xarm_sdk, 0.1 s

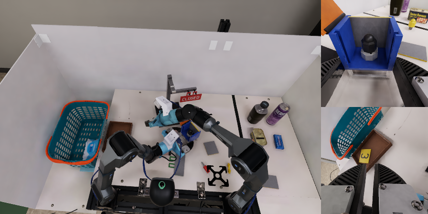R 296 116 187, 13 75 -65, 66 -56 -51, 13. L 303 -73 44, 58 -75 -32, -79 -62 0, 80. Camera -142 44 952, 57 2 -82, 6 -100 1
right.set_servo_cartesian([296.0, 115.8, 186.6, -141.9, -34.6, 25.8])
right.set_gripper_position(116)
left.set_servo_cartesian([303.1, -73.2, 44.2, -180.0, -71.3, -51.9])
left.set_gripper_position(707)

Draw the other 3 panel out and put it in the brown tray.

right.set_servo_cartesian([298.1, 78.8, 196.5, -145.4, -35.0, 27.2])
left.set_servo_cartesian([303.1, -73.3, 44.3, -180.0, -71.3, -51.9])
left.set_gripper_position(344)
